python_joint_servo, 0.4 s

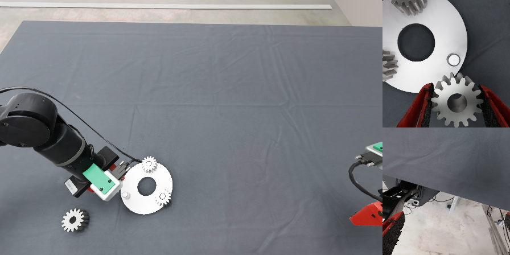R joints 35 114 -20 0 -89 77, 176 -283 184, -13 1 -99, 28 -96 -5, 98. L joints -14 124 -51 10 72 59, 262 236 60, -22 -25 -94, -76 65 1, 42. Camera 157 60 534, 48 -4 -88, -3 -100 3
right.servo_j([0.612, 1.982, -0.357, 0.006, -1.559, 1.349])
right.gripper.move(0.098)
left.servo_j([-0.247, 2.159, -0.884, 0.174, 1.253, 1.034])
left.gripper.move(0.042)

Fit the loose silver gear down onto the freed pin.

left.servo_j([-0.238, 2.175, -0.853, 0.198, 1.257, 0.986])
left.gripper.move(0.000)
